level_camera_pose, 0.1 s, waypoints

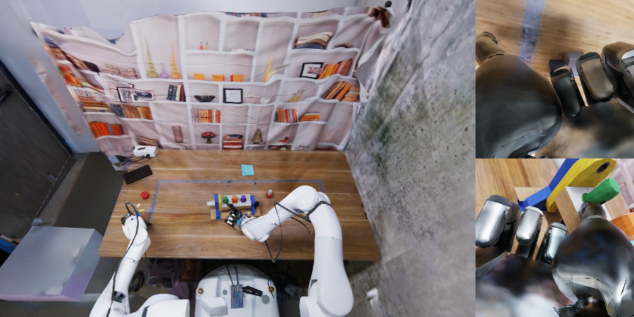R -29 1190 608, -45 11 89, -2 -99 11, 27, tips 43 -149 238, 44 -186 237, 36 -146 143, 59 -145 137, 72 -151 119. L -490 1261 533, 18 98 -9, -85 20 48, 92, tips -56 123 225, -58 232 222, -21 159 126, 2 160 127, 18 171 111. Camera 1289, 1 78 62, 100 -2 0
R493797402455511589498401511027t500500500i500500500m500500500r500500500l500500500 L377815383518598491415520548092t500500500i500500500m500500500r500500500l500500500

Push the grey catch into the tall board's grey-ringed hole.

R493797402455511589497401512000 L379816378519598491415521548094
